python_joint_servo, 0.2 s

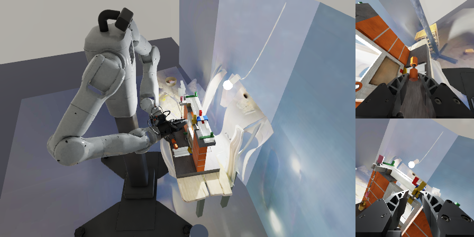R joints -131 -45 70 -120 -13 -19 -18, 301 -94 281, 82 57 -3, 51 -71 48, 29. L joints 65 -50 14 -96 -3 8 33, 238 -49 87, 56 -68 -47, -79 -27 -55, 20. Camera 272 -894 1058, -1 73 -69, 100 1 0
right.servo_j([-2.283, -0.782, 1.217, -2.096, -0.223, -0.340, -0.307])
right.gripper.move(0.029)
left.servo_j([1.134, -0.870, 0.253, -1.680, -0.058, 0.146, 0.579])
left.gripper.move(0.020)

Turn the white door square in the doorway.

right.servo_j([-2.266, -0.862, 1.159, -2.067, -0.524, -0.217, -0.399])
left.servo_j([1.135, -0.755, 0.340, -1.654, 0.173, 0.107, 0.714])
left.gripper.move(0.000)
